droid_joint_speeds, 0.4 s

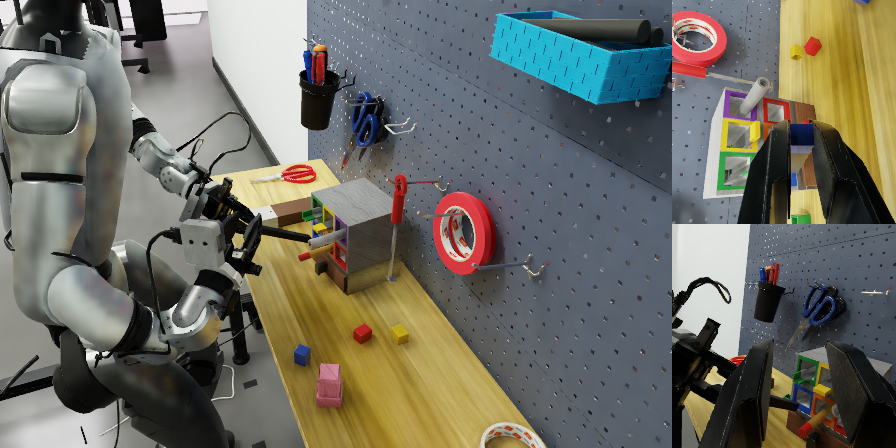R joints -5 -30 40 26 47 -70 48, 188 -65 201, 49 80 35, 83 -55 11, 31. L joints -1 47 -48 -17 45 5 9, 203 28 121, 68 -66 -32, -48 -7 -87, 12. Camera 162 -711 605, 20 81 -55, 97 -24 0

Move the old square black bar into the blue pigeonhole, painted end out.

[0.00, 0.01, 0.00, 0.01, 0.00, 0.00, 0.00, 0.61, -0.05, -0.27, -0.22, 0.52, 0.68, 0.29, 0.38, 1.00]
